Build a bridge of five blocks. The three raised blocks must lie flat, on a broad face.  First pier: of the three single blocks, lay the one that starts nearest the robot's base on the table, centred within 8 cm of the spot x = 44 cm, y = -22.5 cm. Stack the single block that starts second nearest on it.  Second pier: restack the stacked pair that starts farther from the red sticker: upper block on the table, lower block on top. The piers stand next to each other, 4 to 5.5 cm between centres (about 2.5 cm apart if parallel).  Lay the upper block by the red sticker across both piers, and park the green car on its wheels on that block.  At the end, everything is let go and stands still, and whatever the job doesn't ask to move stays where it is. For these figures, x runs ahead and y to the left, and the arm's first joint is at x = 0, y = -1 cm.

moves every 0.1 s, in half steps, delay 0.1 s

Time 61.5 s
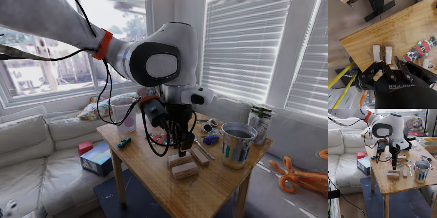C523 R510573346502600501466500594037e409476287

R493464552498492504500
R491482569497490505500
R494496581497490505500
R497502589497490507500
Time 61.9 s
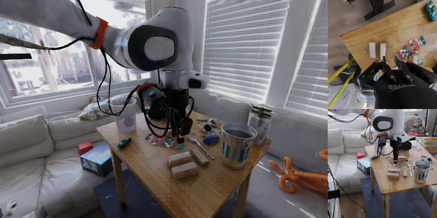C523 R509568355503600501461500592037e410476289

R499506599497490507500
R501506605497490507500
R500508600497492505500
R502508597497494505500
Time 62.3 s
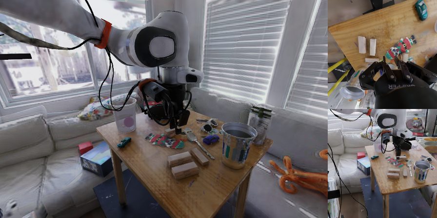C523 R508568369502600502454499589037e414478294

R502508588496496505500
R501508576496496505500
R502508565496498505500
R503508544494500504500
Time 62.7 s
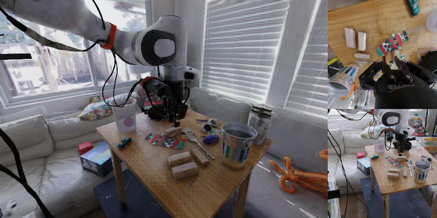C523 R508569379501600503450498587037e419480298

R502510537494500504500
R502512532494500504500
R501512530495500502500
R501514530493500501500
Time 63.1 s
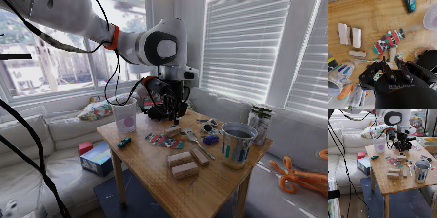C523 R508570383500600503449498586037e421481300

R500514527493500501500
R502512528493500501500
R503512526493500501500
R503512521493502501500
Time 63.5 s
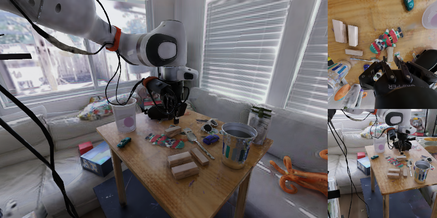C523 R508570386500600503448497585037e422482301

R502510514493502501500
R503508508493504501500
R502506505493504501500
R502506505491504500500
